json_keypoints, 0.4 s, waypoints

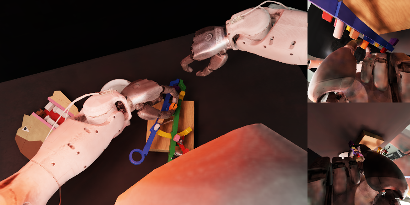R 486 -196 118, -10 22 -97, -74 -66 -8, 15, tips -49 -81 194, -46 -102 194, -28 -77 96, -8 -81 89, 9 -88 81. L 400 -87 121, -36 -61 -70, 82 -57 7, 16, tips -50 80 192, -49 107 193, -29 79 95, -10 81 92, 9 87 82. Camera 186 62 801, 34 -14 -93, -37 -93 0
{"right": {"points": [497.8, -221.9, 234.2, 499.3, -184.0, 119.0, 473.3, -207.3, 116.3], "thumb": [-49.1, -80.6, 194.2], "index": [-46.0, -102.4, 194.1], "middle": [-28.1, -76.8, 96.2], "ring": [-8.0, -81.2, 89.4], "little": [9.5, -88.5, 80.7]}, "left": {"points": [444.1, -13.5, 204.8, 415.3, -97.3, 121.8, 385.5, -76.6, 119.2], "thumb": [-50.1, 80.1, 192.4], "index": [-49.3, 106.7, 193.2], "middle": [-28.7, 78.7, 95.4], "ring": [-9.7, 80.8, 91.6], "little": [8.8, 87.5, 81.6]}}

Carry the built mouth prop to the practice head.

{"right": {"points": [497.8, -221.9, 234.2, 499.9, -183.5, 119.1, 472.7, -207.8, 116.3], "thumb": [-48.9, -81.0, 194.1], "index": [-45.9, -102.1, 194.0], "middle": [-28.0, -76.6, 96.3]}, "left": {"points": [419.6, 97.0, 205.5, 422.2, 5.3, 127.4, 402.8, 9.2, 124.7], "index": [-49.2, 106.5, 193.2], "middle": [-28.7, 78.7, 95.3]}}
